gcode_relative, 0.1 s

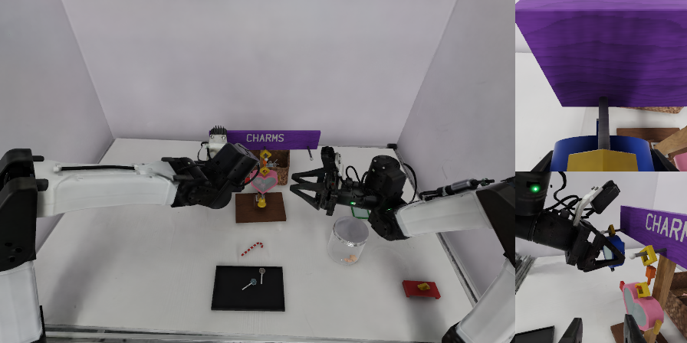R 319 -103 224, 23 97 -1, 97 -23 -1, 30. L 383 80 210, 89 9 -44, 9 -100 -2, 68. Camera -163 -11 691, 75 0 -67, 2 -100 2

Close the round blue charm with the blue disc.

T1 G91 G1 X0.0 Y0.0 Z0.0 A0.0 B0.0 C0.0 S29.5
T2 G91 G1 X1.4 Y0.2 Z-1.1 A0.0 B0.0 C0.0 S55.0
